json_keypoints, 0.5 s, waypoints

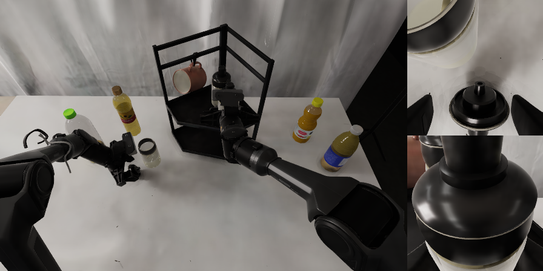R 503 -35 209, 91 3 -42, 4 -100 0, 62. L 384 281 37, 18 -37 -91, -92 -40 -2, 76. Camera 2 1 717, 62 5 -79, 5 -100 -3
{"right": {"points": [394.4, -39.3, 259.2, 501.5, 5.9, 208.7, 504.8, -76.2, 209.0]}, "left": {"points": [362.4, 326.0, 146.0, 340.4, 262.3, 35.7, 428.4, 300.4, 37.8]}}

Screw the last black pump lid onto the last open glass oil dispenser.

{"right": {"points": [394.7, -39.2, 259.9, 502.4, -14.6, 208.8, 504.0, -55.7, 208.9]}, "left": {"points": [361.4, 323.4, 135.2, 339.2, 261.1, 25.6, 421.6, 296.0, 25.6]}}
